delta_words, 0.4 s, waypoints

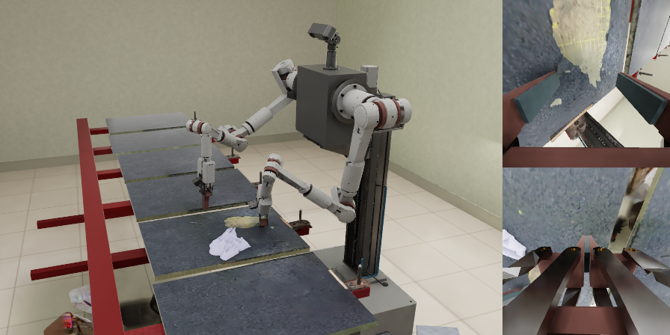R -184 804 1758, -4 100 -3, -50 1 87, 0. L 35 829 1708, -8 77 63, -11 -63 77, 78. Camera 861, 0 34 94, 100 0 0

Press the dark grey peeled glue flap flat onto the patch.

L left 14 up 5 away 11 tipaway 0
